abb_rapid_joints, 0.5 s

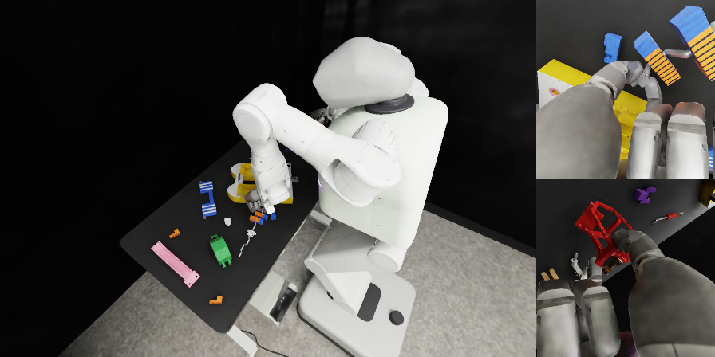R joints 118 -60 -86 84 -18 -32 17, 401 -456 83, 26 46 -85, -66 72 19, 30, tips -46 -77 197, -45 -117 199, -24 -79 96, -4 -83 91, 16 -88 80. L joints 122 -2 -83 116 -31 -41 -25, 318 164 76, -19 8 -98, 97 15 -18, 11, tips -40 84 193, -41 103 193, -25 76 100, -5 79 94, 14 83 85. Camera -22 656 935, 36 -57 -74, -84 -54 0
T_ROB_R: MoveAbsJ [118.3,-60.5,-85.9,84.2,-17.8,-32.4,16.7], vmax, fine, tool0;
T_ROB_R: g_MoveTo 29.8;
T_ROB_R: Set_thumb [-46.1,-76.8,197.3];
T_ROB_R: Set_index [-45.0,-117.1,198.5];
T_ROB_R: Set_middle [-23.9,-78.6,96.1];
T_ROB_R: Set_ring [-4.3,-82.6,90.6];
T_ROB_R: Set_little [16.4,-88.1,79.7];
T_ROB_L: MoveAbsJ [122.5,-2.3,-83.2,115.5,-31.0,-41.1,-25.3], vmax, fine, tool0;
T_ROB_L: g_MoveTo 11.1;
T_ROB_L: Set_thumb [-40.1,84.1,192.8];
T_ROB_L: Set_index [-40.8,102.6,192.7];
T_ROB_L: Set_middle [-24.9,76.5,99.5];
T_ROB_L: Set_ring [-4.8,78.7,94.1];
T_ROB_L: Set_little [14.1,82.5,84.6];

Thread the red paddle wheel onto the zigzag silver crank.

T_ROB_R: MoveAbsJ [121.7,-59.3,-87.1,86.7,-16.8,-26.5,13.4], vmax, fine, tool0;
T_ROB_R: g_MoveTo 14.4;
T_ROB_R: Set_thumb [-46.1,-76.7,197.3];
T_ROB_R: Set_ring [-4.3,-82.5,90.7];
T_ROB_R: Set_little [16.3,-88.2,79.6];
T_ROB_L: MoveAbsJ [126.5,-7.0,-81.3,117.2,-33.2,-37.7,-19.7], vmax, fine, tool0;
T_ROB_L: g_MoveTo 0.0;
